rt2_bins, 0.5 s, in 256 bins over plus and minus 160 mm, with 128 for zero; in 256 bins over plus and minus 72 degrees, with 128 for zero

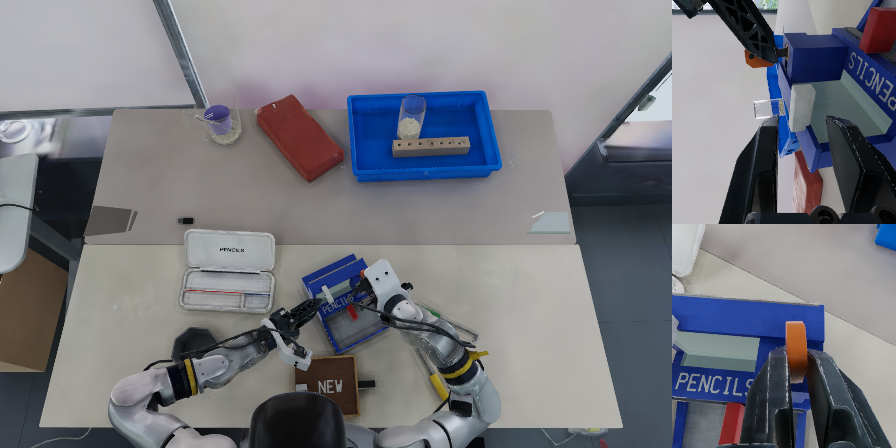R 328 -124 130, 72 40 -57, 50 -87 1, 8. L 278 -23 125, 53 -82 -21, -12 17 -98, 25. Camera 36 -45 1039, 42 -3 -91, -7 -100 0

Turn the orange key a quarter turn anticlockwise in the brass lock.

0 128 127 128 124 134 144 248 135 117 125 128 128 128 180
